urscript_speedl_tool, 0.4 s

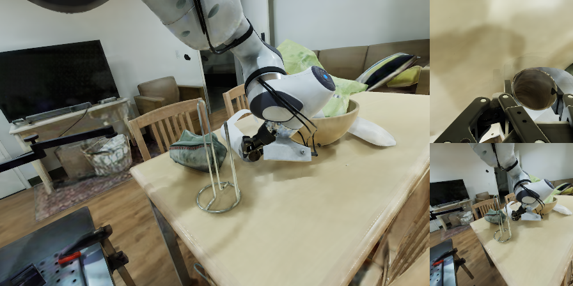R 67 358 621, -43 75 50, -90 -35 -25, 44. Camera 396, -7 43 90, 99 16 0

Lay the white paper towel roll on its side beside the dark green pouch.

speedl(in_tool([-0.002, -0.001, 0.001, 0.00, 0.00, 0.00]), a=5)
rq_move(244)
